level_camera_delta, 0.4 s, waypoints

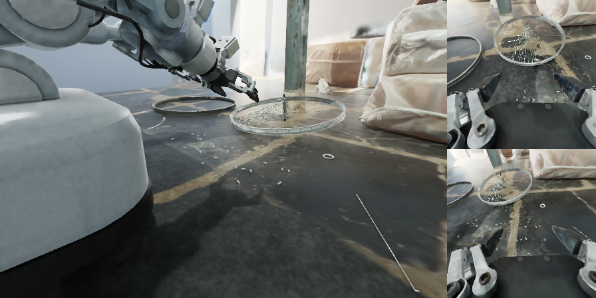R 44 99 593, 52 58 63, 75 3 -66, 101. L -119 93 1001, 69 56 45, 54 2 -84, 101. Camera 338, 0 37 93, 100 1 0

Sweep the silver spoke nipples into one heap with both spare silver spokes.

R520506484494495503500 L466508516494493504500
